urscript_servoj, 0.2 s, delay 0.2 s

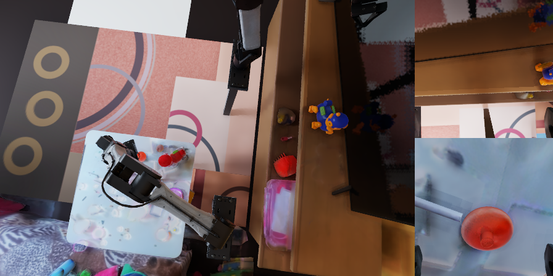R joints 154 170 117 -38 1 -55, -423 -101 53, 2 0 -100, -48 88 -1, 97. L joints 12 77 97 -84 7 11, 274 347 592, 46 -3 -89, -1 -100 3, 98. Camera -74 -136 1091, -2 16 -99, 99 13 0
servoj([2.6867, 2.9645, 2.0431, -0.6651, 0.0093, -0.9596]) # right
rq_move(2) # right
servoj([0.2139, 1.3432, 1.6970, -1.4629, 0.1248, 0.1857]) # left
rq_move(0) # left

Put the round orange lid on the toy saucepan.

servoj([2.6782, 2.9331, 2.0120, -0.6565, 0.0034, -0.9801]) # right
rq_move(1) # right
